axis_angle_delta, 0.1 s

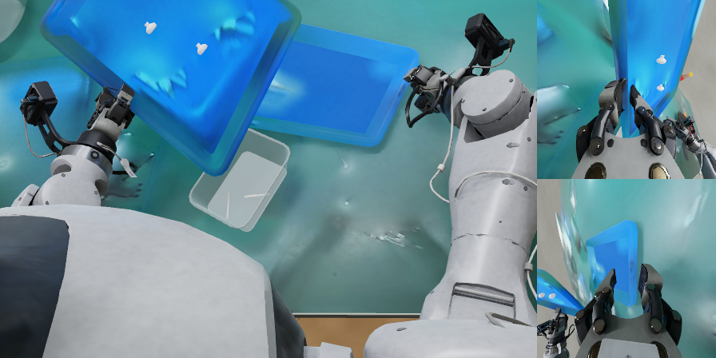R 558 -269 64, 68 39 -62, -29 -64 -72, 40. L 480 198 182, 96 -5 -28, 17 -69 70, 5. Camera -3 -192 858, 43 19 -88, 7 -98 -17

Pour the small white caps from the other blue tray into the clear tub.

right position: 0.0 0.0 0.0; rotation: 0.12 0.81 0.58 0.1; gripper: 4.0
left position: -0.4 -0.1 0.1; rotation: 0.63 -0.76 0.17 1.2; gripper: 0.0
